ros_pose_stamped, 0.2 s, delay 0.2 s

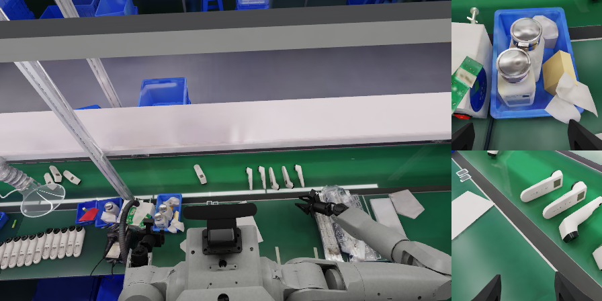R 433 -390 154, 52 72 -46, 80 -60 -5, 41. L 321 331 170, 74 -6 -67, -9 -100 -2, 72. Camera -88 -16 1400, 57 -1 -82, -5 -100 -2
right_pose: {position: {x: 0.4330, y: -0.3901, z: 0.1542}, orientation: {x: -0.769, y: -0.370, z: -0.457, w: 0.250}}
right_gripper: {position: 0.0414}
left_pose: {position: {x: 0.3211, y: 0.3307, z: 0.1703}, orientation: {x: 0.912, y: -0.046, z: 0.408, w: 0.010}}
left_gripper: {position: 0.0722}

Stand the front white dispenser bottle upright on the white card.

right_pose: {position: {x: 0.3548, y: -0.3938, z: 0.1629}, orientation: {x: -0.682, y: -0.471, z: -0.461, w: 0.317}}
right_gripper: {position: 0.0419}
left_pose: {position: {x: 0.3210, y: 0.3303, z: 0.1701}, orientation: {x: 0.912, y: -0.045, z: 0.407, w: 0.012}}
left_gripper: {position: 0.0725}
